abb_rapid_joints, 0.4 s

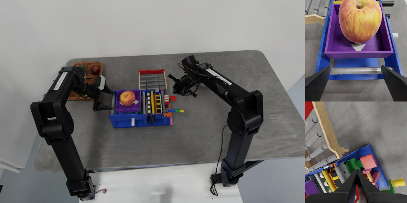R joints 16 106 90 -48 -21 53, 412 -123 140, 27 41 -87, -45 -75 -49, 0. L joints 2 115 98 -75 45 95, 384 200 147, -2 -69 -72, -100 3 0, 85. Camera -134 23 865, 57 -4 -82, -8 -100 -1
T_ROB_R: MoveAbsJ [16.0,106.4,90.1,-47.7,-20.8,52.7], vmax, fine, tool0;
T_ROB_R: g_MoveTo 0.0;
T_ROB_L: MoveAbsJ [2.0,114.7,98.4,-74.8,45.3,94.5], vmax, fine, tool0;
T_ROB_L: g_MoveTo 85.4;

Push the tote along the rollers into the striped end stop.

T_ROB_L: MoveAbsJ [2.0,114.8,98.2,-75.4,46.4,94.8], vmax, fine, tool0;
T_ROB_L: g_MoveTo 85.2;
